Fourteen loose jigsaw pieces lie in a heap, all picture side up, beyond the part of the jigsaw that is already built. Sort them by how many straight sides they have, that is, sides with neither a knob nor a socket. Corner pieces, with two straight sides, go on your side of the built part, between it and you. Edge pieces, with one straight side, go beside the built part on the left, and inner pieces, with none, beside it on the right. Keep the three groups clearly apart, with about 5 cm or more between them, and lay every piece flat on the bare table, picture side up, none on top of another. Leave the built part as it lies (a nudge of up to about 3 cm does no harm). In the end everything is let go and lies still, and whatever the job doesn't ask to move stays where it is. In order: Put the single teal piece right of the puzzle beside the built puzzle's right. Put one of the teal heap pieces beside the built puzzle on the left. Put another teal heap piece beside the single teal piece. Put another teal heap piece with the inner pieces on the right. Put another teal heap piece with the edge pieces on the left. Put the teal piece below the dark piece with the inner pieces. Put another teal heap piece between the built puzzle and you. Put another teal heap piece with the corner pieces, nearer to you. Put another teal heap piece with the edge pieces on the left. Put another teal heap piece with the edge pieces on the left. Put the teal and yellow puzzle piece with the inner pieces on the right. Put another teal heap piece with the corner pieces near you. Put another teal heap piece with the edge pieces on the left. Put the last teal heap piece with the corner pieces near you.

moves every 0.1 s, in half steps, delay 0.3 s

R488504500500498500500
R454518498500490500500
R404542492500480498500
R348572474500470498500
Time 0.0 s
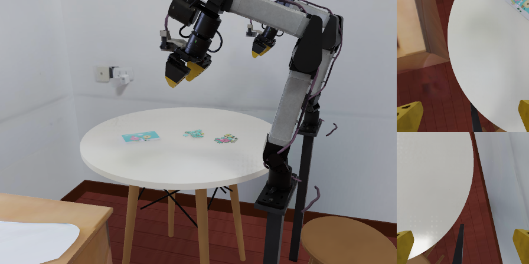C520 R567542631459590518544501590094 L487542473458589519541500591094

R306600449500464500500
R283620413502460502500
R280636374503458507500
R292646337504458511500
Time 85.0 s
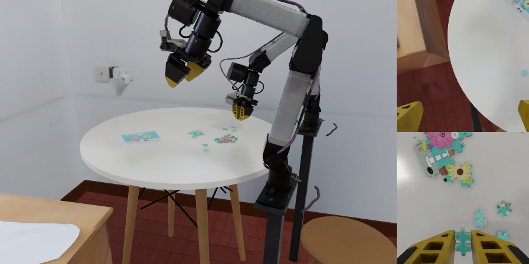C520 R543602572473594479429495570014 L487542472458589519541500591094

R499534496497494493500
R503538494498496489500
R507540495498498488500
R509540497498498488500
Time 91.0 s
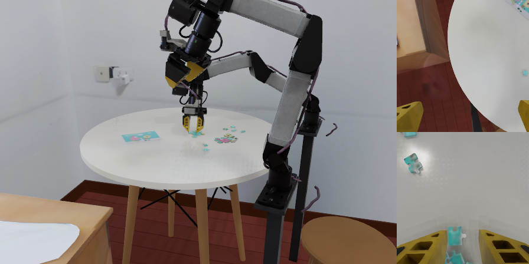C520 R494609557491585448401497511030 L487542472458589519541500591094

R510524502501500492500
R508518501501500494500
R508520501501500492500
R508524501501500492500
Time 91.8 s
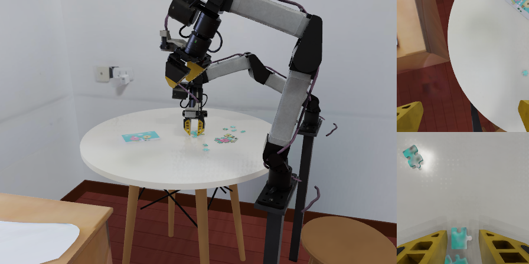C520 R495613557495585448401500510030 L487542472458589519541500591094

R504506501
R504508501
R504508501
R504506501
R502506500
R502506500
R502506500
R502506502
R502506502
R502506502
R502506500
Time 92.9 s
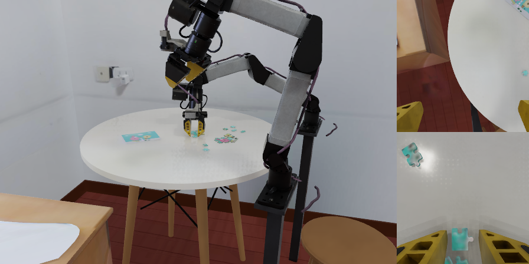C520 R496613557496585448401501510030 L487542472458589519541500591094

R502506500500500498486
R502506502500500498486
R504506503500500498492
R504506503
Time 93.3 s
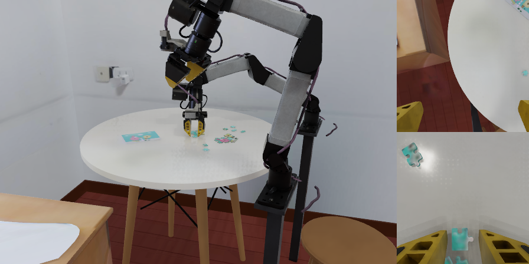C520 R495613557496585448401501510027 L487542472458589519541500591094

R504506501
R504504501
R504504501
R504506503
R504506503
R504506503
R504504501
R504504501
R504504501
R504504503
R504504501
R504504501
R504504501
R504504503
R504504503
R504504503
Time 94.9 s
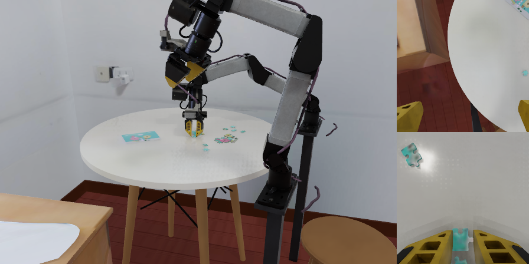C520 R495613557496585447401501510019 L487542472458589519541500591094

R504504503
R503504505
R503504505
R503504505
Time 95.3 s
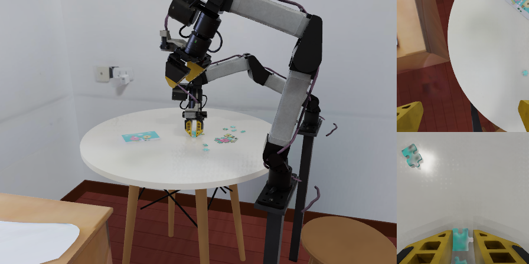C520 R495613557496584446401501510019 L487542472458589519541500591094

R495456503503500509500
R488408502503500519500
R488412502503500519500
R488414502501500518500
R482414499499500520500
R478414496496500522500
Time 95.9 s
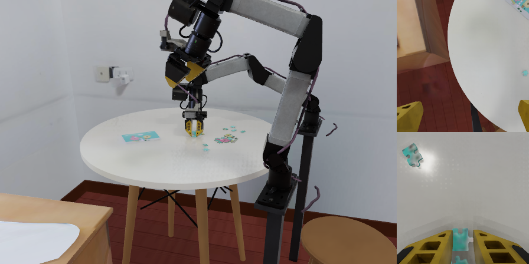C520 R496613558496585447401502510019 L487542472458589519541500591094

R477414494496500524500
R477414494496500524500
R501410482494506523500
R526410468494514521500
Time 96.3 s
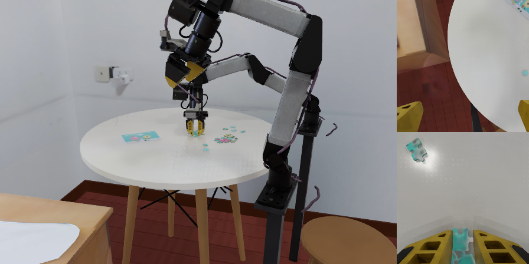C520 R497613558498586449401503510019 L487542472458589519541500591094

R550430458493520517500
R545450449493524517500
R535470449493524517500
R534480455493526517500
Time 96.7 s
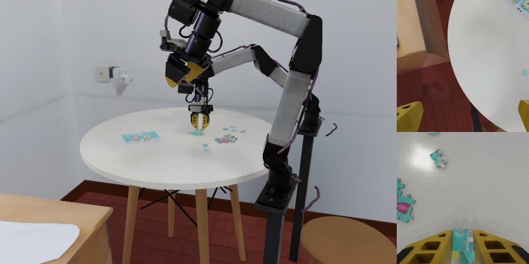C520 R504605558495586449401502513019 L487542472458589519541500591094

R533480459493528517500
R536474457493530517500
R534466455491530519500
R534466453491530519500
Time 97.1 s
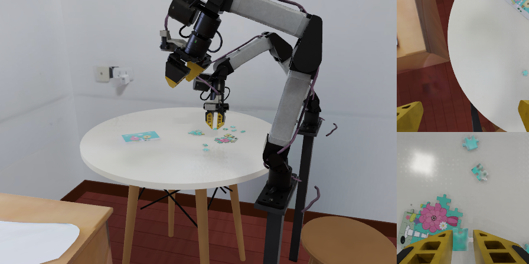C520 R518604552491586450403503523019 L487542472458589519541500591094

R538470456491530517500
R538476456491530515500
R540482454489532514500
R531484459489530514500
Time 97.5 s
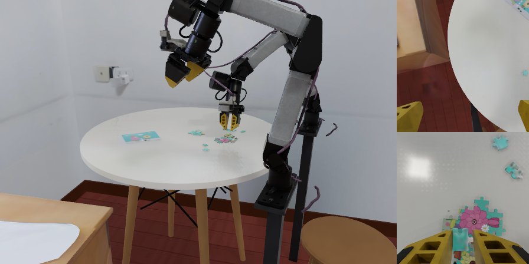C520 R531603547484586452406501534019 L487542472458589519541500591094

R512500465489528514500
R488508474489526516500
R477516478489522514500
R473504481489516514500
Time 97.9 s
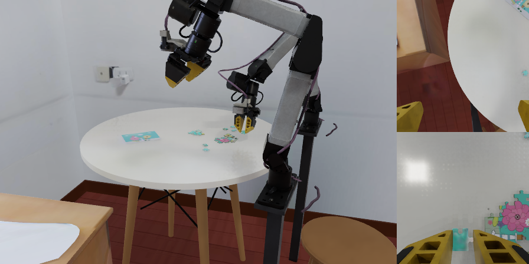C520 R544604542479587455410501544019 L487542472458589519541500591094

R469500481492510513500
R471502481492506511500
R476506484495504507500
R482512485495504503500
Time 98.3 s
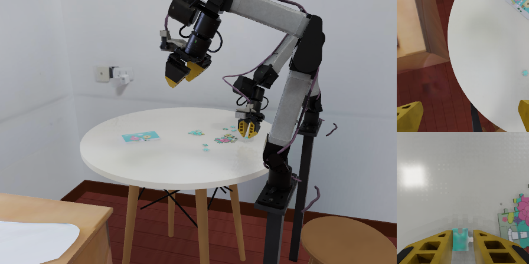C520 R546608541474586456414500551019 L487542472458589519541500591094

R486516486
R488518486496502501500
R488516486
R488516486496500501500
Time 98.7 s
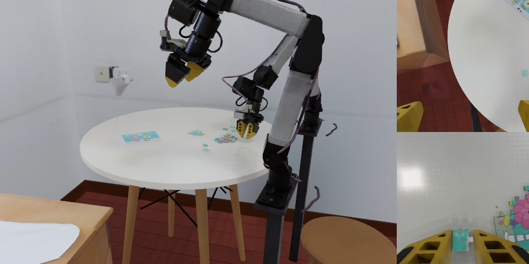C520 R544609541473586457415500553019 L487542472458589519541500591094

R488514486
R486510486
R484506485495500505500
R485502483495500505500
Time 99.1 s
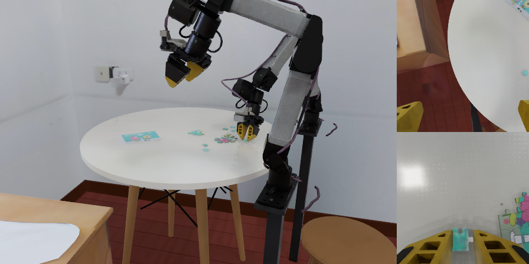C520 R545612542475587458415501553019 L487542472458589519541500591094

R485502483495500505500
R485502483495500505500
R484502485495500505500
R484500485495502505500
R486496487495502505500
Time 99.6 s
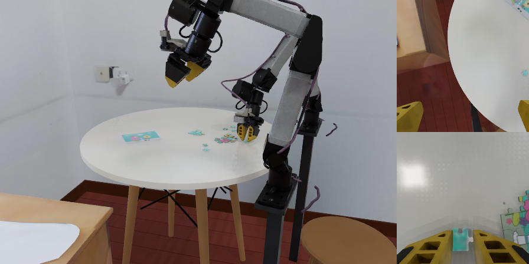C520 R545613542475587458415502553019 L487542472458589519541500591094

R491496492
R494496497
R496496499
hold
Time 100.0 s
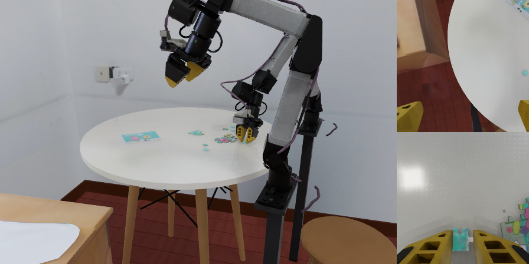C520 R544613540474586457415501553019 L487542472458589519541500591094

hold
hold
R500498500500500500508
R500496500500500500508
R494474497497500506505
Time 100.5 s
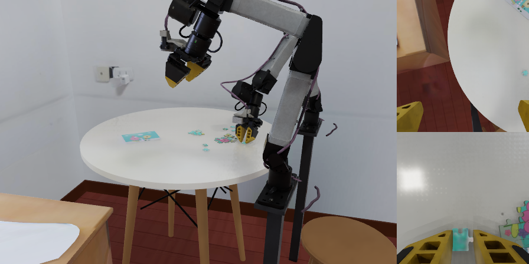C520 R543613540473586456416501554019 L487542472458589519541500591094

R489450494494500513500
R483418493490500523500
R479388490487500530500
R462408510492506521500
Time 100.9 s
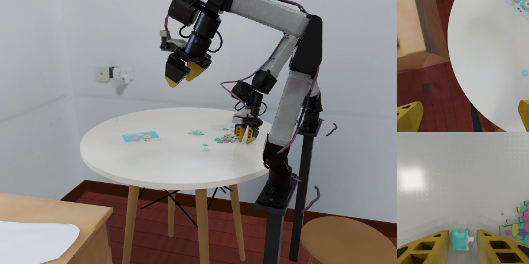C520 R543613540473586456416501554026 L487542472458589519541500591094

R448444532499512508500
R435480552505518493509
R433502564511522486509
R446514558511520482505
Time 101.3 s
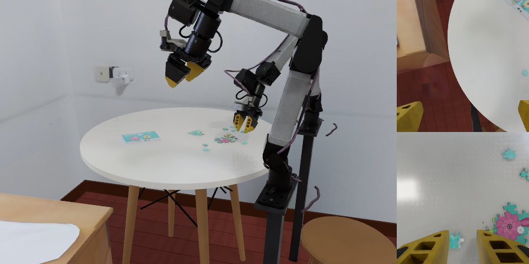C520 R539600539462579452416493554026 L487542472458589519541500591094

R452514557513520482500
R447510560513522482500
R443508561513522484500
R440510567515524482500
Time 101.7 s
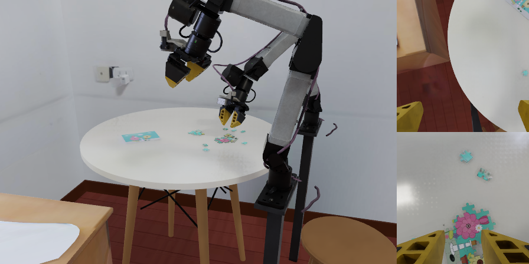C520 R527598547460582458423495564034 L487542472458589519541500591094

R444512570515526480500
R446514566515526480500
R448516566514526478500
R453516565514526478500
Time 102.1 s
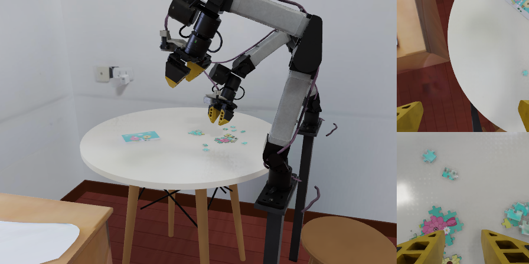C520 R515599555461585466430497571034 L487542472458589519541500591094

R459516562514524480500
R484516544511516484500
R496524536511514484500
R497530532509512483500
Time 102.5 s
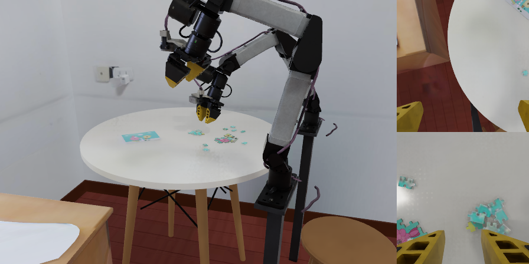C520 R503599563463589474439497579034 L487542472458589519541500591094

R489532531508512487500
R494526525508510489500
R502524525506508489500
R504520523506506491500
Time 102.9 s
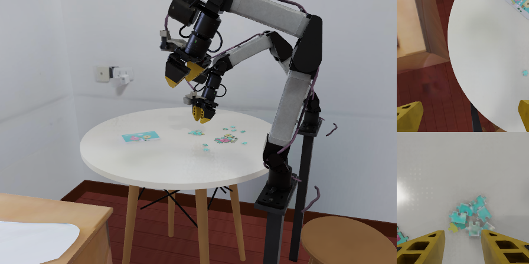C520 R499602567466592480444498583034 L487542472458589519541500591094

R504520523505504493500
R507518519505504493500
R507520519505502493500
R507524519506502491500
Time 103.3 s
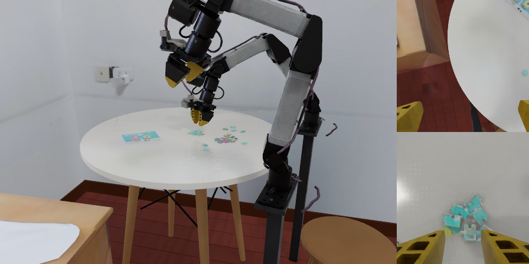C520 R499605569468593481446499584034 L487542472458589519541500591094

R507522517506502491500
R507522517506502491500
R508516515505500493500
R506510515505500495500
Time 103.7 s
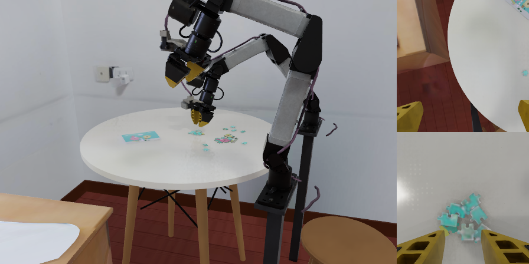C520 R499606570469593482447499585034 L487542472458589519541500591094

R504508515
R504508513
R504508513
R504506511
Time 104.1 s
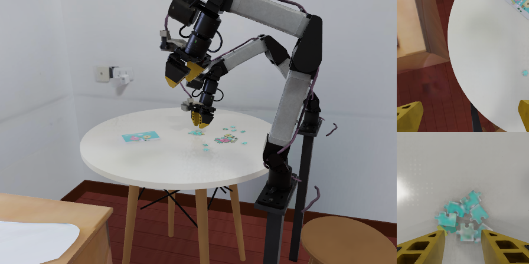C520 R499608570471594482447500585034 L487542472458589519541500591094

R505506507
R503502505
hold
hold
